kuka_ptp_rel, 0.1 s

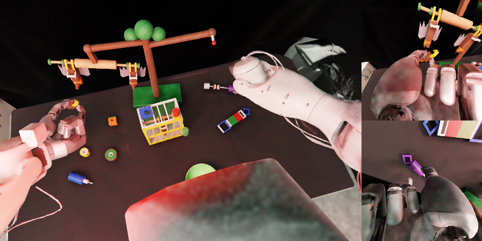R joints 77 -40 4 68 -101 30 -35, 562 -299 54, -9 -23 -97, -93 37 0, 43, tips -48 -71 200, -43 -121 199, -23 -78 100, -3 -80 92, 15 -86 82. L joints 84 -72 -3 97 94 -25 -15, 539 260 226, 94 -34 7, -20 -69 -70, 15, tips -40 88 191, -39 112 193, -19 78 98, 0 79 93, 19 85 82. Camera 190 34 806, 35 -10 -93, -27 -96 0

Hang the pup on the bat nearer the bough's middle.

R: GRIP(45.6)
L: PTP_REL {A1 -0.31, A2 -0.62, A3 1.11, A4 0.84, A5 8.11, A6 -0.52, A7 -0.20}
L: GRIP(0.0)
